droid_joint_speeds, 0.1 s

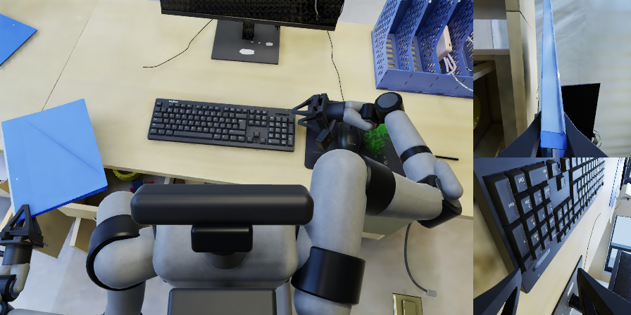R joints -15 57 -16 -92 -62 -67 1, 434 -201 60, 24 83 -50, 14 48 87, 50. L joints 43 14 80 -94 116 77 -23, 162 513 44, 100 4 8, -8 0 100, 14. Camera -113 -9 859, 46 -1 -89, -1 -100 1

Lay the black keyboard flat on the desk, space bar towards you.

[-0.05, 0.13, -0.02, -0.07, 0.09, 0.04, -0.02, 0.45, 0.01, 0.00, 0.00, 0.01, -0.04, 0.00, -0.05, 1.00]
